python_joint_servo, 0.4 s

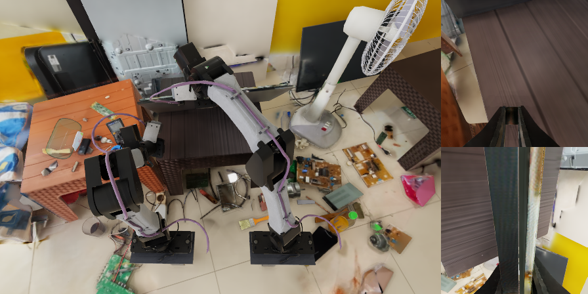R joints 37 117 130 -72 17 -65, 415 54 246, 57 6 -82, 81 11 57, 18. L joints 18 91 36 9 25 22, 374 249 29, 72 -20 -66, -25 -97 2, 11. Camera -145 -20 828, 52 3 -85, 1 -100 -3
right.servo_j([0.653, 2.041, 2.269, -1.261, 0.297, -1.133])
right.gripper.move(0.018)
left.servo_j([0.322, 1.597, 0.624, 0.158, 0.433, 0.392])
left.gripper.move(0.011)

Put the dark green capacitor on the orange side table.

right.servo_j([0.653, 2.046, 2.281, -1.254, 0.300, -1.130])
right.gripper.move(0.006)
left.servo_j([0.792, 1.352, 0.574, -0.143, 0.659, 0.674])
left.gripper.move(0.000)
